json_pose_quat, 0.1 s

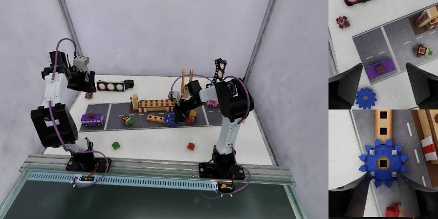R 291 -94 49, 12 76 -64, 99 -16 0, 48. L 288 349 238, 76 -20 -62, -26 -97 -1, 80. Camera -459 -83 819, 72 5 -69, 6 -100 -1
{"right": {"position": [0.291, -0.094, 0.049], "rotation": [0.275, -0.690, -0.586, -0.322], "gripper": 0.048}, "left": {"position": [0.288, 0.349, 0.238], "rotation": [0.053, 0.893, -0.117, 0.432], "gripper": 0.080}}

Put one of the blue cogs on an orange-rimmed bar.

{"right": {"position": [0.290, -0.093, 0.046], "rotation": [0.279, -0.691, -0.584, -0.322], "gripper": 0.003}}
